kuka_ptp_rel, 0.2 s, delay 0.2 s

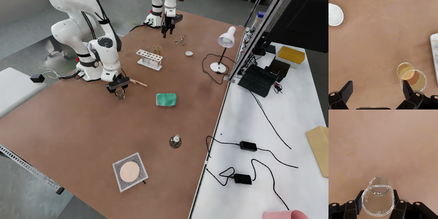R joints -10 -6 -9 -167 -3 160 15, 325 -634 57, 0 0 -100, -52 -86 0, 55. L joints -31 22 -26 -107 12 126 -49, 365 26 178, 0 0 -100, -23 -97 0, 89. Camera 828 -1091 760, -20 55 -81, 90 44 7

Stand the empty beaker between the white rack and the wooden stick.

R: PTP_REL {A1 -0.29, A2 -4.38, A3 0.12, A4 0.11, A5 -0.75, A6 -4.43, A7 0.44}
R: GRIP(14.2)
L: GRIP(88.9)
